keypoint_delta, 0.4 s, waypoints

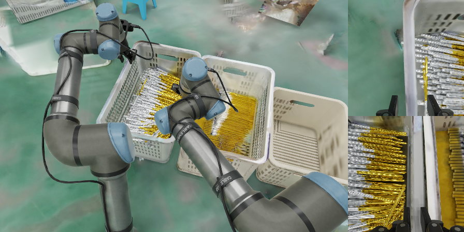R 75 833 648, 0 92 39, 96 11 -25, 16. L -202 838 859, 10 97 23, 97 -4 -25, 40. Camera 1143, 2 84 55, 100 -3 0

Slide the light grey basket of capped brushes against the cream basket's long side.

R503477499478497505522502493 L499476500504499499495499501
